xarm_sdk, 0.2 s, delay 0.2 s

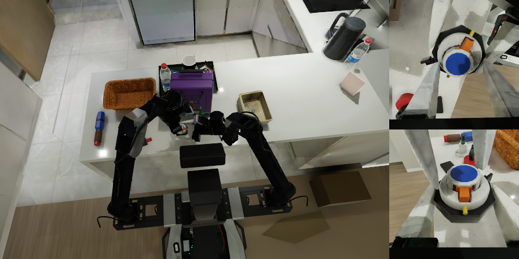R 349 68 122, 19 97 -15, 98 -19 0, 68. L 344 78 156, 5 -27 -96, -95 -32 4, 51. Camera -141 27 1065, 46 -3 -89, -10 -100 -2
right.set_servo_cartesian([348.6, 67.9, 122.3, -178.4, -81.1, 77.5])
right.set_gripper_position(582)
left.set_servo_cartesian([344.3, 77.9, 156.2, 177.6, -15.9, -70.4])
left.set_gripper_position(439)

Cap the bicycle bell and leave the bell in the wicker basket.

right.set_servo_cartesian([348.7, 67.9, 119.8, -177.0, -80.9, 76.4])
right.set_gripper_position(230)
left.set_servo_cartesian([364.2, 124.3, 174.7, 179.3, -17.7, -45.5])
left.set_gripper_position(375)
